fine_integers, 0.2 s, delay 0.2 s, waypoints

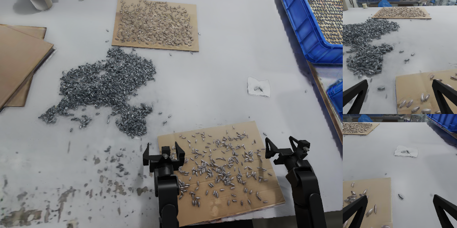R 444 -234 92, 94 0 -35, 0 -100 1, 99. L 448 231 84, 93 0 -36, 0 -100 -1, 99. Camera 259 284 820, 39 -12 -91, -8 -99 10
44431,-23415,9196,25775,65,17838,9886,44845,23071,8370,-25848,94,-17686,9893

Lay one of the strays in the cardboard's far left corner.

44332,-23528,8998,25775,65,17838,9886,45706,24010,8320,-27189,4701,-15510,2454
